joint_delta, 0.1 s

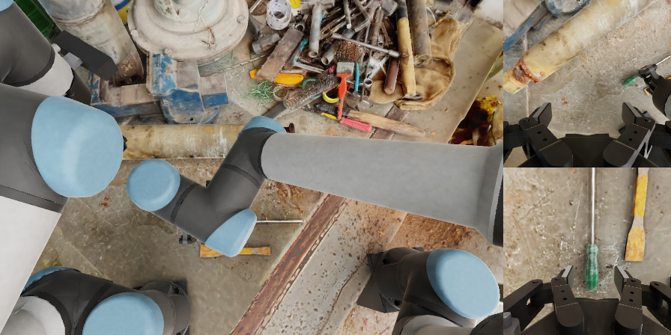R joints -127 -74 112 -127 -91 150, 204 192 85, 0 -3 -100, -99 12 0, 50. L joints -203 -116 116 -89 -89 17, 332 313 306, -1 2 -100, -65 -76 -1, 85. Camera 63 68 767, 35 -4 -94, -13 -99 -1

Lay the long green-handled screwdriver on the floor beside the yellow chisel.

R500477482538500500501
